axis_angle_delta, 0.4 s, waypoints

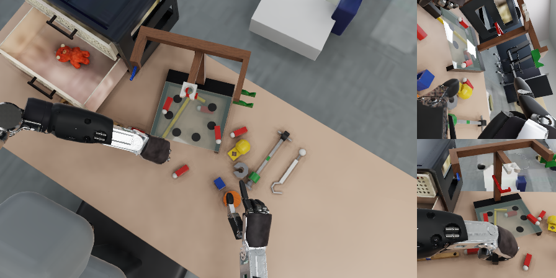R 340 -271 145, 76 62 -20, 40 -20 89, 69, tips 22 -3 163, 10 80 151, -2 34 79, -16 33 80, -26 24 71. L 361 -15 12, 18 5 -98, -13 -99 -7, 19, tips -23 27 160, -10 55 147, 2 34 81, 17 32 80, 27 23 72. Camera 226 -231 1097, 21 8 -97, 39 -92 1

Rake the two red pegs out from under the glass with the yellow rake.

right position: 0.0 0.0 0.0; rotation: -0.64 -0.68 0.35 0.1; gripper: 7.3; thumb: 0.0 0.1 0.0; index: 0.0 0.0 0.0
left position: -2.4 0.6 0.1; rotation: 0.00 -0.01 -1.00 9.2; gripper: 0.0; thumb: 0.0 0.0 0.0; index: 0.0 0.0 0.0
